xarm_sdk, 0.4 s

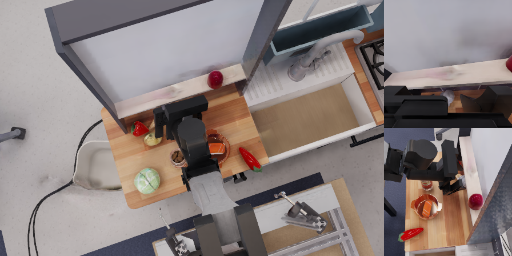R 387 22 56, 90 12 -41, 4 -98 -20, 68. Camera 154 41 966, 19 -7 -98, -29 -96 1
arm.set_servo_cartesian([386.5, 21.5, 55.6, -153.9, -62.8, -21.2])
arm.set_gripper_position(784)

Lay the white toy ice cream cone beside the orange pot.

arm.set_servo_cartesian([393.1, 25.6, 37.7, -154.0, -63.0, -21.1])
arm.set_gripper_position(799)
